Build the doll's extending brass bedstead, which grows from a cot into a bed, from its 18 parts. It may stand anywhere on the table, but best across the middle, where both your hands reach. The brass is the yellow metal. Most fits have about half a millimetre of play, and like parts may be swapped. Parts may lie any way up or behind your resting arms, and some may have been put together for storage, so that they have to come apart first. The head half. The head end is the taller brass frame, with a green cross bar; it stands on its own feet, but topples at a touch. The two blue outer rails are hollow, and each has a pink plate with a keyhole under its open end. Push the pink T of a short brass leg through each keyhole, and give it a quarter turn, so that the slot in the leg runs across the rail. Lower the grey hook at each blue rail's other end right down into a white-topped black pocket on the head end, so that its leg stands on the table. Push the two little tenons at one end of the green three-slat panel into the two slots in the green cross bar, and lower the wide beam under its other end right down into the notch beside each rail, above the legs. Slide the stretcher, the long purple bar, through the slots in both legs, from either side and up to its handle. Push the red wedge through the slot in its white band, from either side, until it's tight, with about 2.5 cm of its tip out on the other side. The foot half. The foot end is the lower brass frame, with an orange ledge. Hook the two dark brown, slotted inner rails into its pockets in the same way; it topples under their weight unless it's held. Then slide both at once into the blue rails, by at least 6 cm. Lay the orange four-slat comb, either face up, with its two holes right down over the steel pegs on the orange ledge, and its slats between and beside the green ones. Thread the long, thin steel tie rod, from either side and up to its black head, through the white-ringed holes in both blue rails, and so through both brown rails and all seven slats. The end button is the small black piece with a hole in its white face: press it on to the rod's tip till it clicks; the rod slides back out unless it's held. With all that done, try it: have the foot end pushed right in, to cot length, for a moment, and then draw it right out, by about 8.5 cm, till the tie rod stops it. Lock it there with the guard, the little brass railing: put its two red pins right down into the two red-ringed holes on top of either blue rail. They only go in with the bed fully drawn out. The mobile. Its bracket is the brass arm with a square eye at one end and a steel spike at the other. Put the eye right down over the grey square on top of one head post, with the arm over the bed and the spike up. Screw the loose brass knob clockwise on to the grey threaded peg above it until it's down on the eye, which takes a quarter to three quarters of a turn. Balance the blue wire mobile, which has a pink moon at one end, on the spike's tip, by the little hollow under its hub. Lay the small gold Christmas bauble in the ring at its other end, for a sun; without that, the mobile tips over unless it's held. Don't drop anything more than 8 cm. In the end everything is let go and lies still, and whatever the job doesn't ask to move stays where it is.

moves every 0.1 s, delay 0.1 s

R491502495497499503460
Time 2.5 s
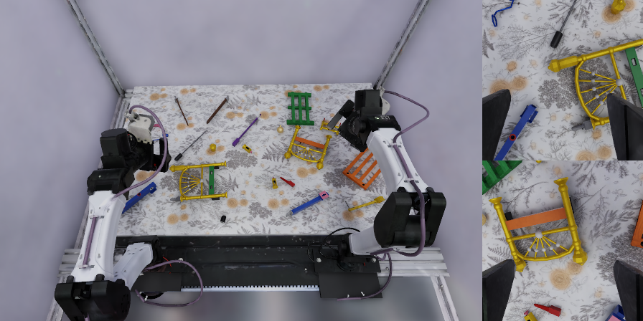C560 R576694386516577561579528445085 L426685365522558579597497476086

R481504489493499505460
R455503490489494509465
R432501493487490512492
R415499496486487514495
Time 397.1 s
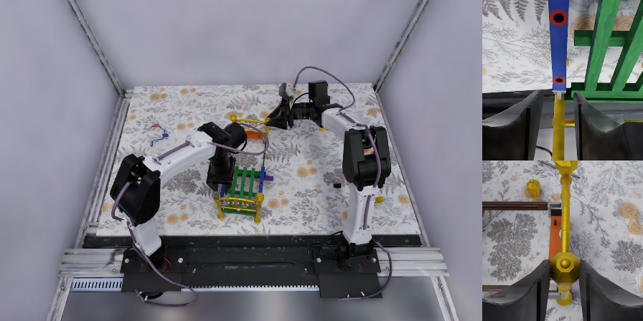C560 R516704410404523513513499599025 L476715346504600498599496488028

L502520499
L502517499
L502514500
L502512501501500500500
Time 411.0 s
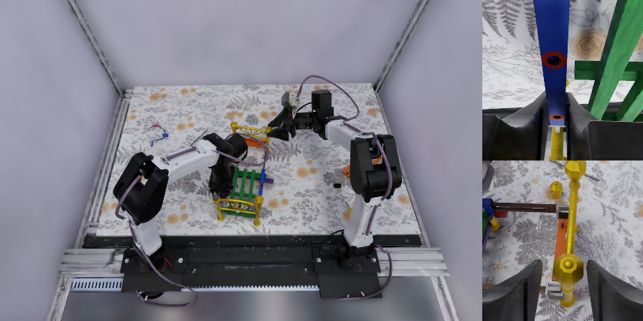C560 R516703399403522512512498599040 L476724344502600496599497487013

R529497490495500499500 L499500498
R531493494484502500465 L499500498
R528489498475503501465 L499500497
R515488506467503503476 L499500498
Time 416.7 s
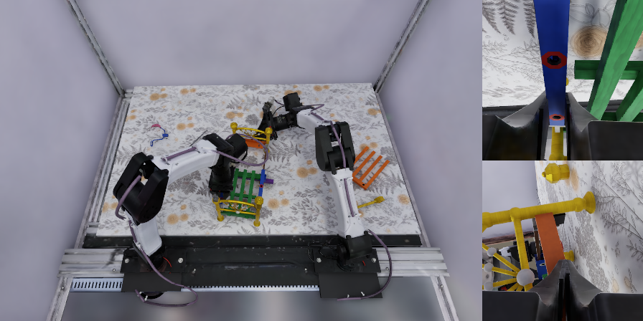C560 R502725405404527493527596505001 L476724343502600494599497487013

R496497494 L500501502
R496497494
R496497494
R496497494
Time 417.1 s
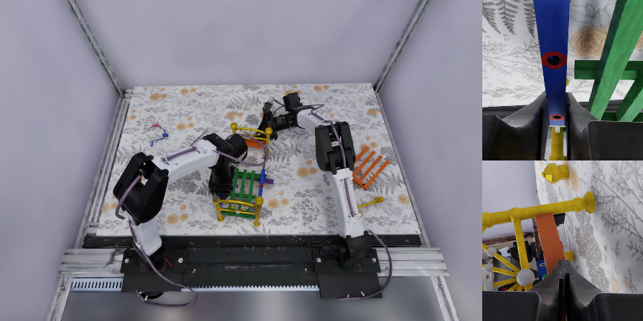C560 R502725405404528493528596505001 L476724343502600494599497487013

R496497494
R497498495
R498498497
R502499502
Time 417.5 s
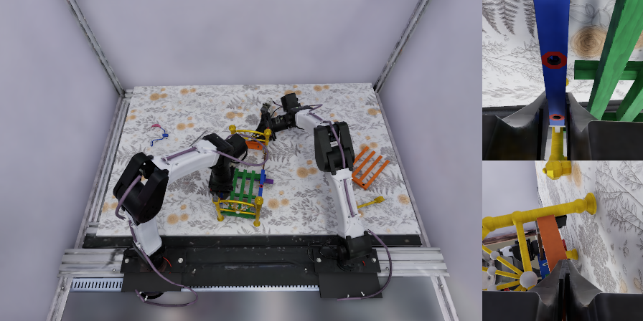C560 R499724403405529490528596503001 L476724343502600494599497487013

R505500504
R505500505
R504499504
R502499503
R502500503
R502500503
R502500503
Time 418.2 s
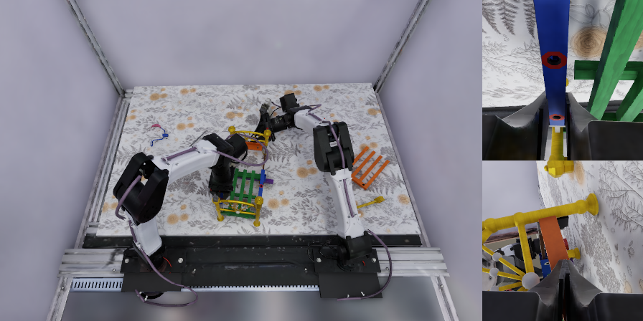C560 R499724402404528490528596503001 L476725343502600495599497487013

R501501503
R500501503
R500501502
R500501502
R500501502
R500501502
R500501502
R500501502
R500501502
R500501502
R500501502
R499501500
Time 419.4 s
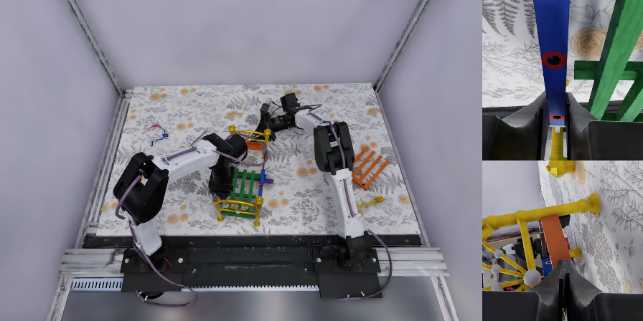C560 R500724403404527490527596503001 L476725343502600495599497487013

R499502499
R498503494
R498503489
R497503484
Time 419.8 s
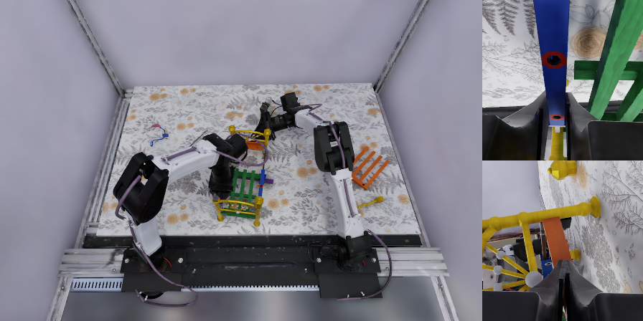C560 R500724403404527491527596506001 L476725343502600495599497487013

R496501482
R496497486
R497496488
R496497487
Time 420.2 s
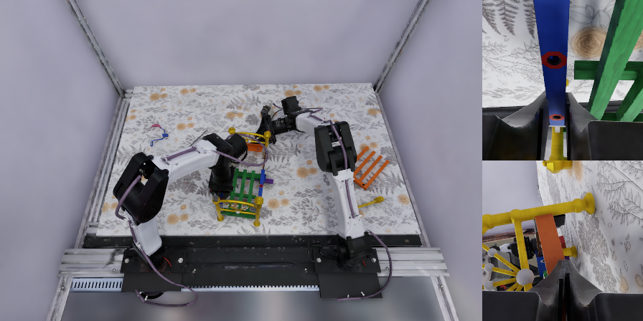C560 R500725401404527491526596506001 L476725343502600495599497487013

R495498484
R494499483
R494499483497500499500
R493500484497499499500
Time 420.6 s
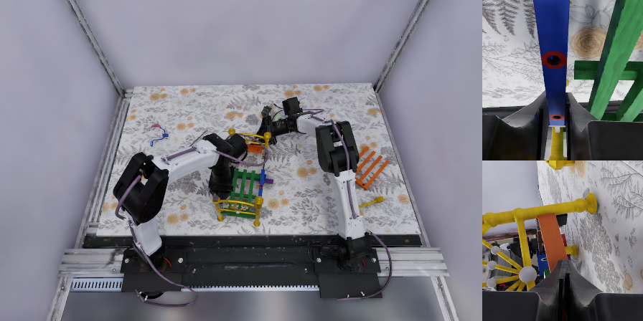C560 R500724399404526492526596506001 L476725343502600495599497487013

R493500487497499498500
R494500488497499498500
R494500489497499498500
R494500489497499498500
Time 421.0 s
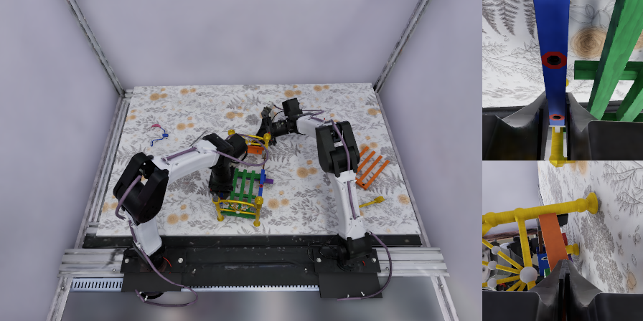C560 R500724398404526492526596506001 L476725343502600495599497487013

R495500489497499498500
R495500490497499498500
R497501492497500499500
R499501496
R501502498
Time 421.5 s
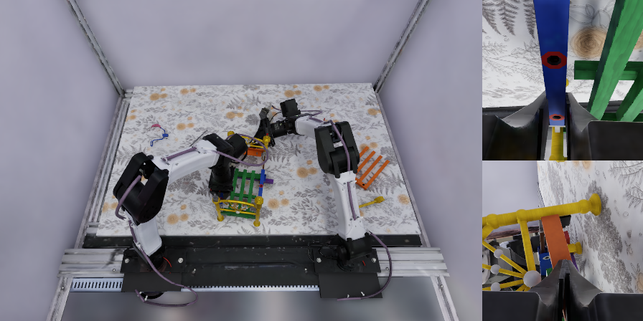C560 R499724395404527491527596504001 L476725343502600495599497487013

R501502501
R501501502
R501502502
R501501502
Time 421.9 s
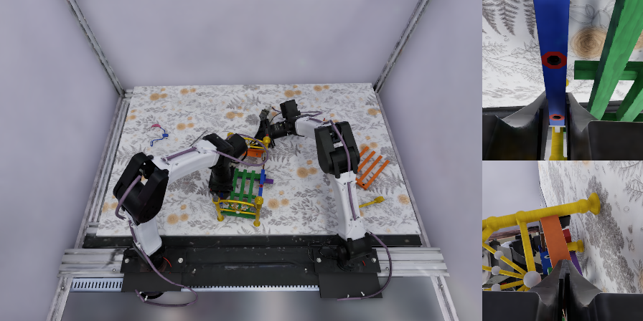C560 R499724395404527491527596503001 L476725343502600495599497487013

R501501502
R501502502
R501502501
R501502501
R501502501
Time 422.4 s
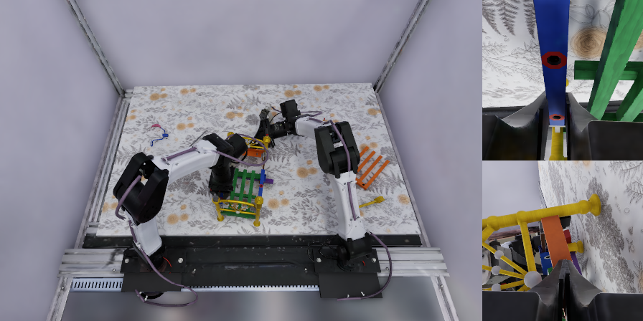C560 R498724395404527491527596504001 L476725343502600495599497487013

R501502500
R505502499497499499500 L500499500
R509503498495498498500
R518495505494498498500 L501499500500500500516
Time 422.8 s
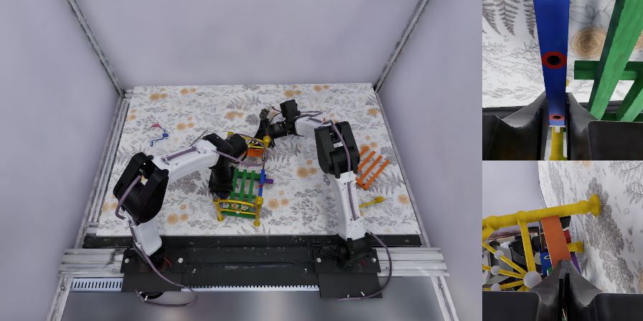C560 R499723395405528490528596503001 L476725343502600495599497487013

R526486513495498499500 L501499500500500500516
R536480516496499500500 L501499500500500500515
R543478510494499501500 L503499498
R544478501492499500500 L503498495497500498500
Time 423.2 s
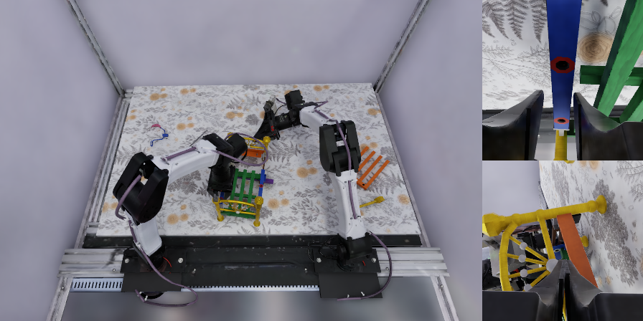C560 R507716402405530492530595506001 L475725344500600497599499487027

R541476496491498500500 L502497493496500499500
R545485499492501493500 L500489492496500500500
R551494504492505485500 L499481491495500500500
R568511504490512475500 L500472493496500500500
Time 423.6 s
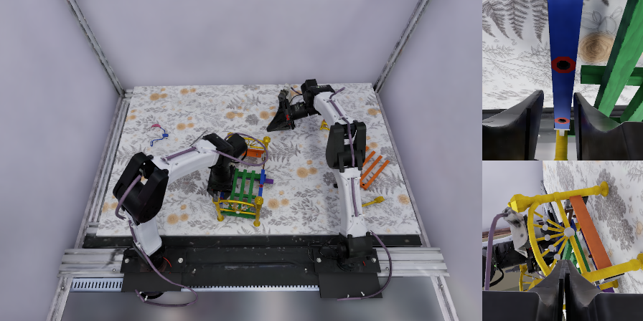C560 R520707406406534494533594506001 L474725343499600496599501487027

R583523503488517466500 L504463497497500498500
R594532497486521462540 L506464500499500497500
R599526491486522460540 L506469500500500496500
R598515484487523460540 L504478498499500496500
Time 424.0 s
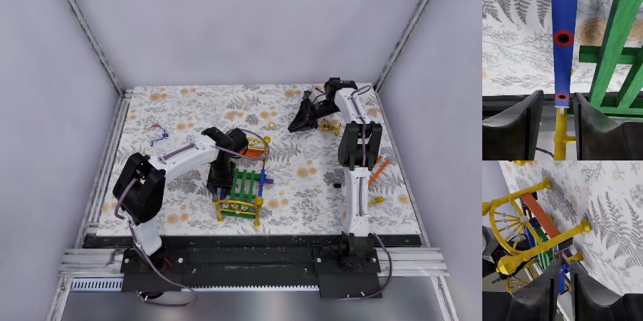C560 R545716407421561505560579487039 L475717345500600496599500487027

R597511482489522460517 L503484496499500497500
R596512475488523461512 L504488497498500497500
R596514471487523462500 L505488497499500497500
R597515464485524463500 L505488498499501497500
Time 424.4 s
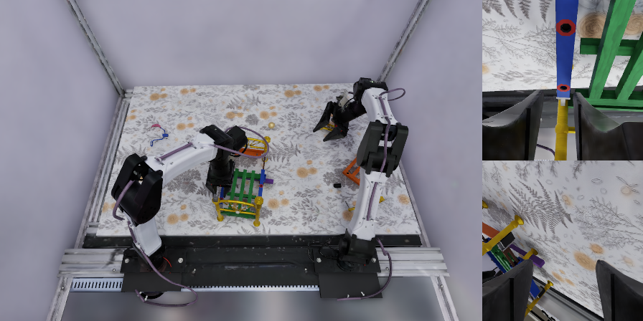C560 R572719402449585512578552465055 L474716344499600496599500488027

R597512460485524463500 L505488498499501497500
R593507453485524464500 L505490498499501497500
R590503449485524465500 L503494497
R572498452487520472500 L501497497
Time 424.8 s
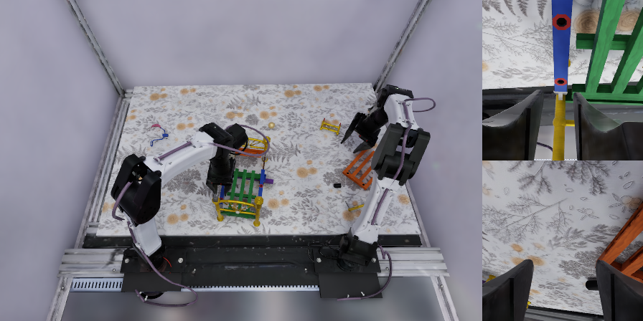C560 R600722388483598507578517440055 L475713344501600496599498488027

R557496458489516478500
R535497472492510486500
R519498482494505491500
R509498490496502495500
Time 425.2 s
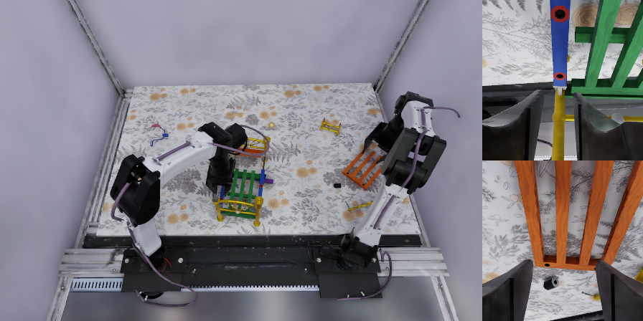C560 R611722381496600503572505431055 L475713344501600495599498487027

R505497493497501496500
R504497493497501497500
R504497493497501497500
R502497494498501498500
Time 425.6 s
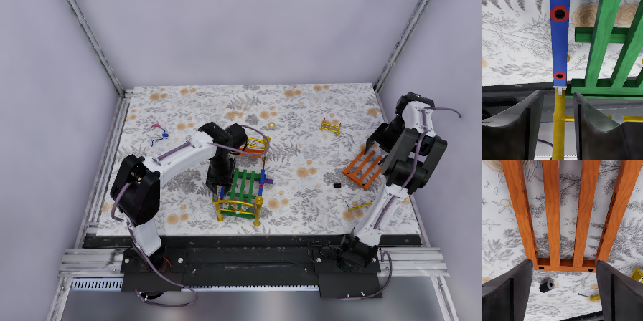C560 R612722381497600502572503431055 L475713344502600495599498487027

R501497494
R500497495
R499498496
R499500498
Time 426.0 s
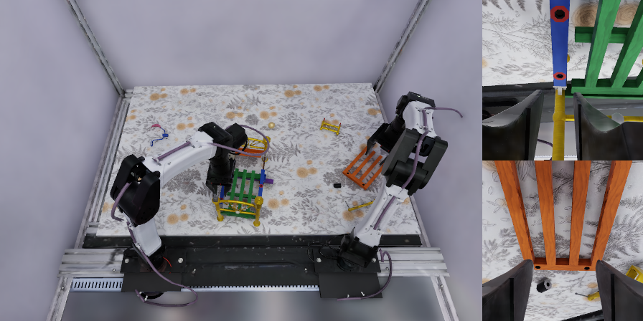C560 R612721380499600502572501430055 L475713344502600495599498487027

R499501499
hold
hold
hold
hold
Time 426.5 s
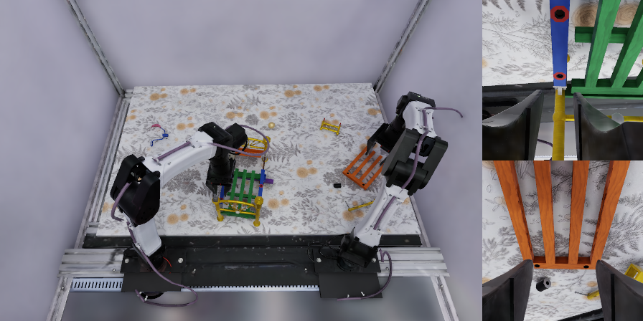C560 R612721380499600501572501430055 L475713344502600495599498487027

R500504505501500499500
R500508509503500498500
R500512508
R500516506501500499500
R499516505
R500515506
R499516505
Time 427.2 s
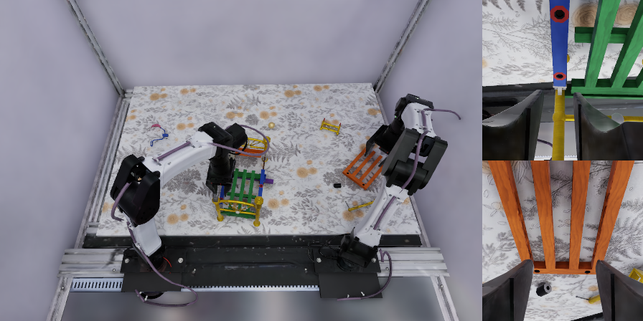C560 R612724380499600501571501430055 L475713344502600495599498487027

R499513505
R499513504500499499500
R498513503
R498512502
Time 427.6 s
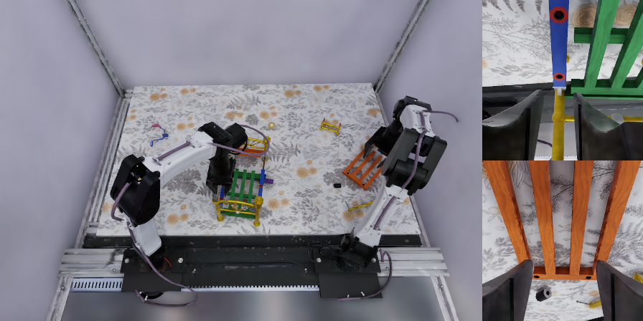C560 R612726379499600501571501430055 L475713344502600495599498487027

R498511502
R499508504
R500507505
R500506504
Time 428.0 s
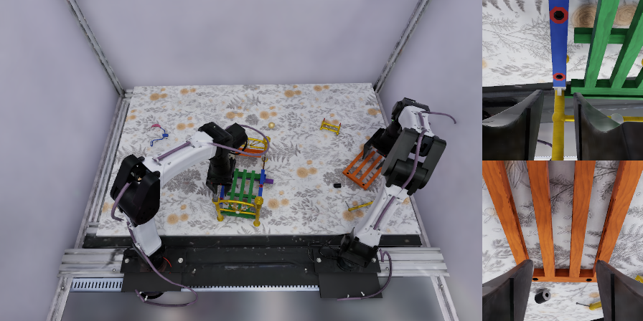C560 R611727379499600500571501430055 L475713344502600495599498487027

R500506504
R500506503
R500505502
R500505501
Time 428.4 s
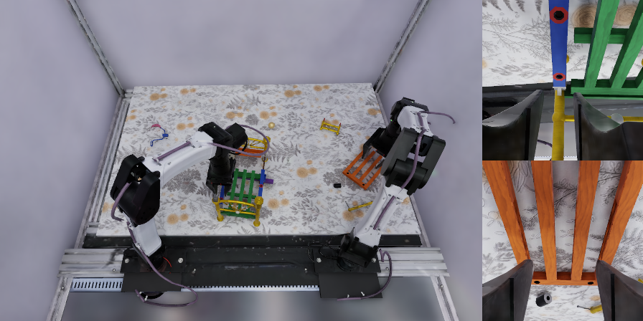C560 R611728380500600502572501430055 L475713344502600495599498487027

R500504500
R500503499
R500503499
R500503499
R500503499
R500502499
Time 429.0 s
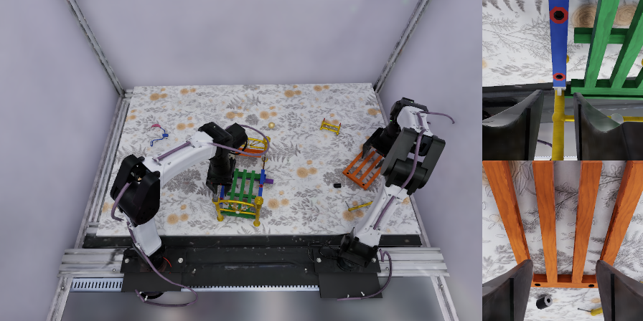C560 R611728380500600501572501430055 L475713344502600495599498487027

hold
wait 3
R501501502
R502503504501500500500
R503507504
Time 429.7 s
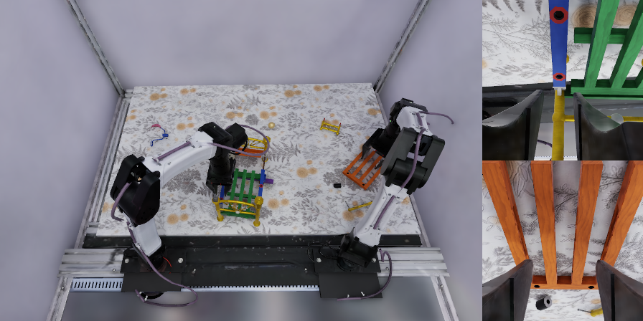C560 R611729380500600501572500430055 L475713344502600495599498487027

R504509504
R504510504
R504510502
R502511499500501500500
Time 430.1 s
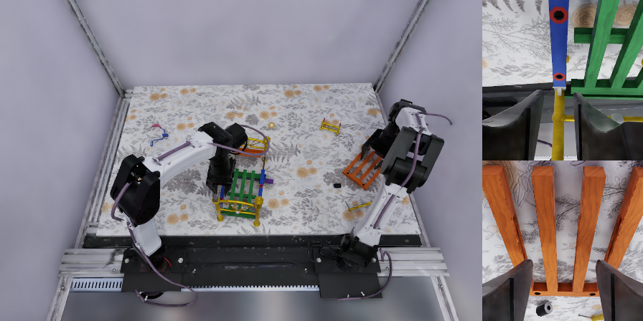C560 R611732381500600501572501430055 L475713344502600495599498487027

R501511498
R500510498
R501508498500500501500
R501505499
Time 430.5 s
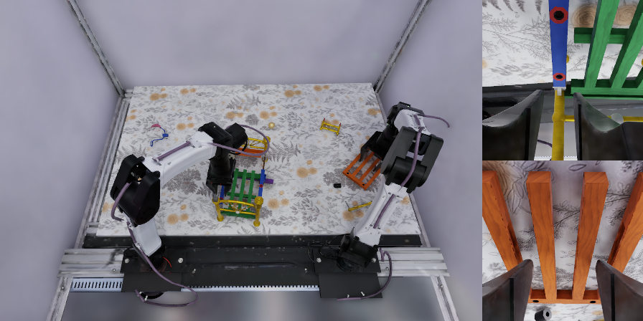C560 R611734380500600500572500430055 L475713344502600495599498487027

R502503500
R501502501
R501502500
hold
hold
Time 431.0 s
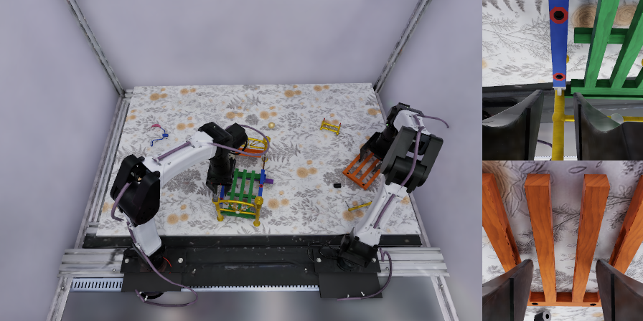C560 R611735380500600500572500430055 L475713344502600495599498487027

R500501500500500500460
R500501500500500500460
R500500500500500500460
R500500500500500501460
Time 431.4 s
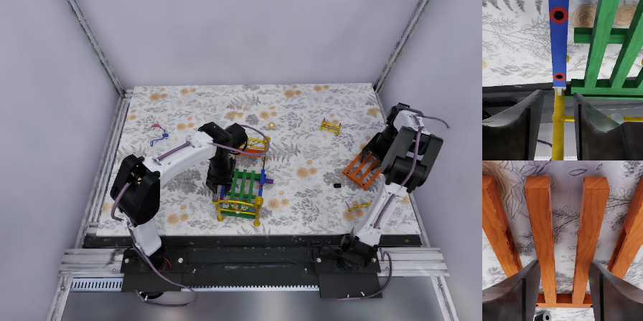C560 R611735380500600500572500430041 L475713344502600495599498487027

R500500500500500501460
R500500500500500501460
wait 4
R499497496498500500490 L506497501500494496522
R498493493497500501490 L512493502499489492522
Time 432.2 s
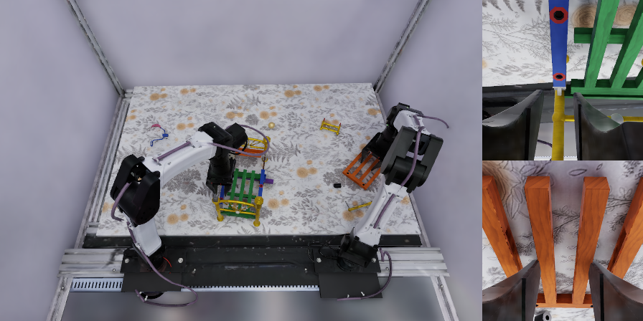C560 R611735380500600501572500430042 L475713344502600495599498487033

R496481495497499501490 L520485510500480484517
R495468498499497500490 L526477518501472476500
R487447515508489496490 L527470526502465470500
R480431533518481491490 L527465529502463467500
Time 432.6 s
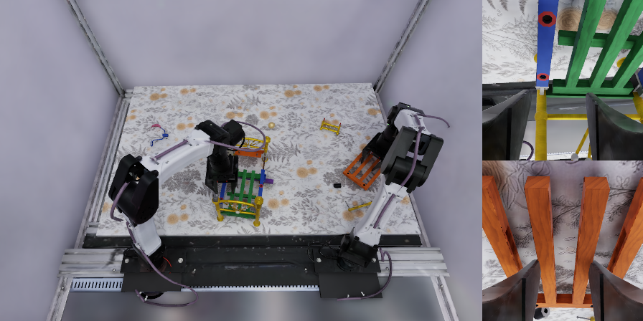C560 R611732379499600498573500431042 L480710348517598496598483508049

R464420543527473488490 L524465527500463465500
R448408550534467485490 L520469524496465465500
R437408547538464486490 L516468524494467463500
R435415543540464487490 L515463526493468462500
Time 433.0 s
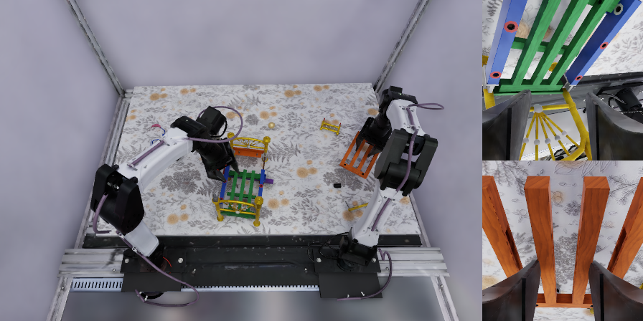C560 R598714390506598521589505455042 L485701356546588509580455541049

R433428533538464489490 L510456526494470459500
R431437528537464490490 L507449525494472457500
R428438525538463492490 L498450521494476459500
R425435522540463493490 L492451517495479461500
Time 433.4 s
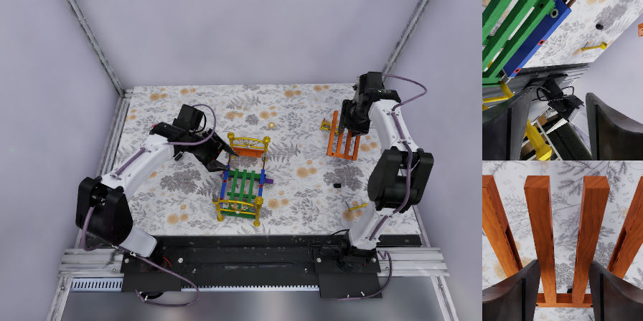C560 R576699395498586552600505496042 L483688365571566525539435565049

R424431517543463495490 L491464510497486471500
R423429512544463496490 L492477504498491480500
R422430505545463497490 L498486500499497487500
R422429501546463499490 L500494499500499492500
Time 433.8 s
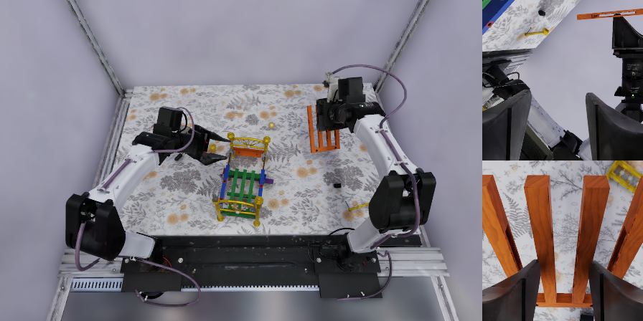C560 R557690395481570569596499528042 L481682367578554532519431570049

R422432493546462500490 L500498498500500495500
R423432488546462501490 L500499497500501496500
R425433480547462502490 L500499497501501496500
R426433474548462503490 L499499497501501497500
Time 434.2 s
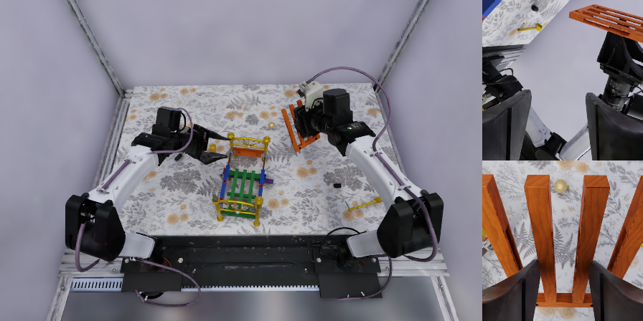C560 R534682389451546574577482561042 L481681367580552531517431571049

R430437466548462505490 L499500498
R433438460549462506490 L500498499
R437443454549461507490 L500498499
R439447449550461507490
